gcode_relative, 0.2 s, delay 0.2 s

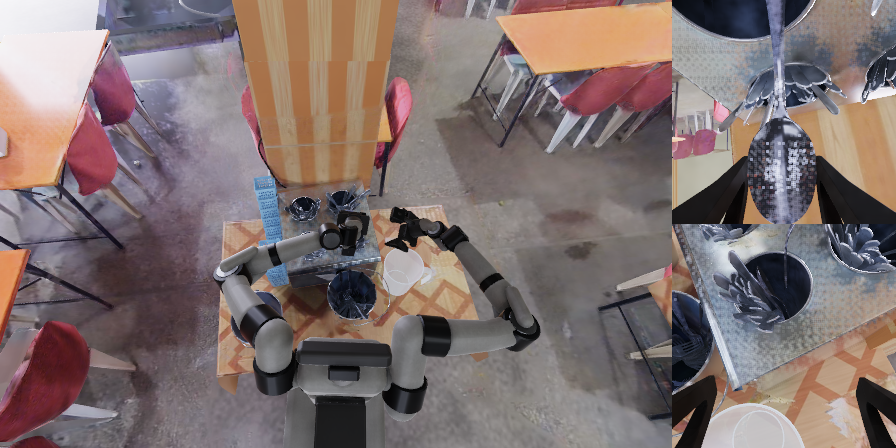R 464 -160 334, 20 69 -70, 97 -23 5, 89. L 505 -15 363, 75 11 -66, -1 99 15, 41. Camera -121 23 1398, 50 0 -87, 4 -100 2

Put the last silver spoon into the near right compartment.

T1 G91 G1 X0.0 Y0.0 Z0.0 A0.0 B0.0 C0.0 S90.0
T2 G91 G1 X-0.4 Y1.5 Z-14.7 A0.0 B-0.2 C1.4 S35.4
